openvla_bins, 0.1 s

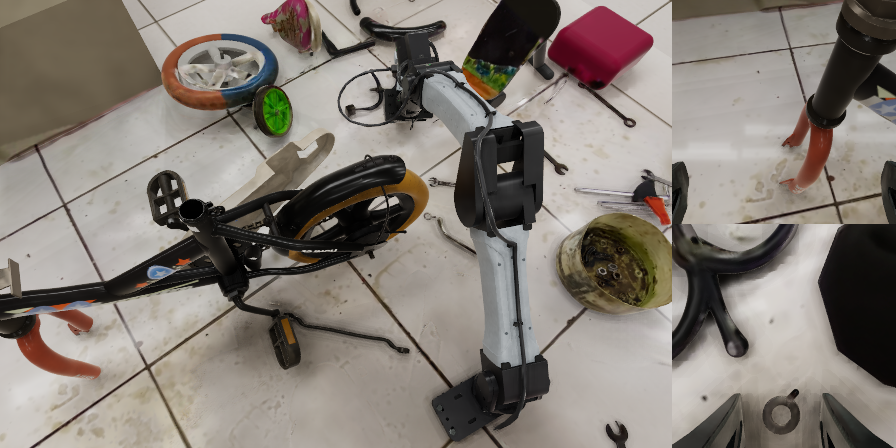R 151 -260 876, -3 -8 100, 100 -6 3, 39. L -406 184 354, -37 -46 81, 89 -41 18, 98. Camera 702, 0 -42 -91

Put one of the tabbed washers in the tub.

128 127 128 128 128 128 31 128 128 128 128 128 128 255
